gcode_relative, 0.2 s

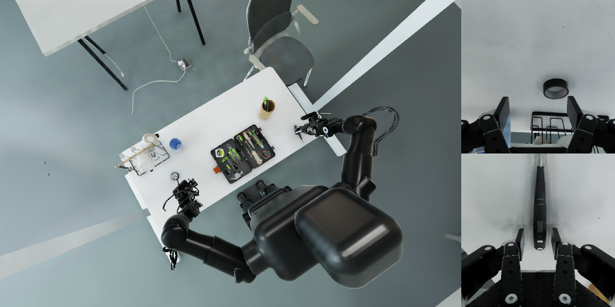R 314 -435 18, 32 -2 -95, 17 99 4, 36. L 386 367 94, 51 8 -86, -15 99 0, 69. Camera 259 119 1180, 13 -7 -99, -53 -85 -1

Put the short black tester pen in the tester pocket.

T1 G91 G1 X0.3 Y0.5 Z-0.3 A0.2 B-0.2 C0.0 S0.0
T2 G91 G1 X0.0 Y0.0 Z0.0 A0.0 B0.0 C0.0 S70.0
